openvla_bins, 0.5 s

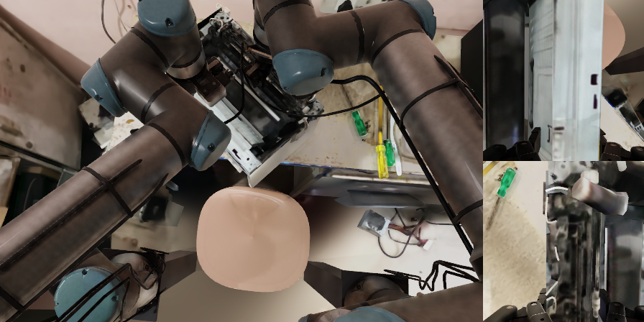R 64 -192 758, 2 22 98, -75 65 -13, 58. L -96 -137 768, 3 24 97, -75 65 -14, 62. Camera 893, -2 -21 -98

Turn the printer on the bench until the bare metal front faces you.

118 100 130 126 113 58 51 146 138 121 126 113 59 61
